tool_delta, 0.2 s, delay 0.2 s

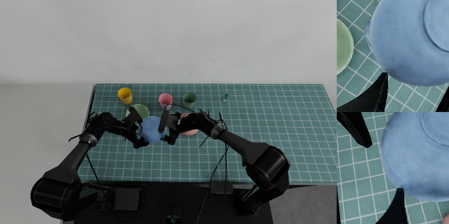R -20 775 307, -55 83 13, 23 0 97, 76. L -131 773 286, 50 86 7, 54 -25 -80, 100. Camera 947, -1 89 46, 100 1 0

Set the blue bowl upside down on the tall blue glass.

R519523513499504499499 L512483501497503503501
